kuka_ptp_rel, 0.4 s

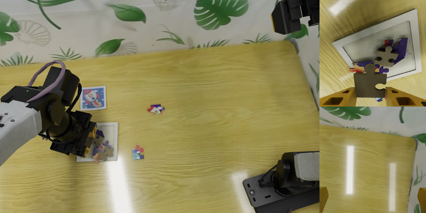R joints -14 78 97 -83 -6 -11, 279 -361 312, 45 0 -89, -2 -100 -1, 94. L joints -29 93 58 -53 12 -86, 229 144 68, -6 -20 -98, 83 -55 6, 29. Camera -14 23 753, 38 -11 -92, -28 -96 0

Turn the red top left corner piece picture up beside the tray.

L: PTP_REL {A1 0.12, A2 0.05, A3 -0.04, A4 0.02, A5 0.37, A6 0.10}
L: GRIP(25.9)
